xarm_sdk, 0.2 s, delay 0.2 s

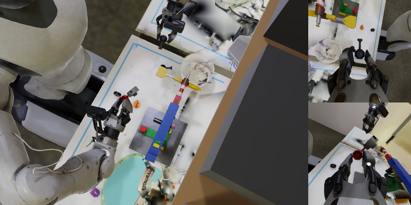R 278 -31 225, -11 99 1, 91 9 40, 28. L 301 251 247, 0 -69 -72, -97 -18 17, 30. Camera 508 -254 1199, -13 26 -96, 90 44 0
right.set_servo_cartesian([277.5, -31.3, 225.0, 87.9, -66.3, -171.8])
right.set_gripper_position(198)
left.set_servo_cartesian([301.2, 250.6, 246.7, 166.7, -42.0, -70.6])
left.set_gripper_position(208)

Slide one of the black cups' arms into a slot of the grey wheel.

right.set_gripper_position(0)
left.set_servo_cartesian([292.7, 191.8, 249.3, 164.8, -45.5, -80.5])
left.set_gripper_position(0)
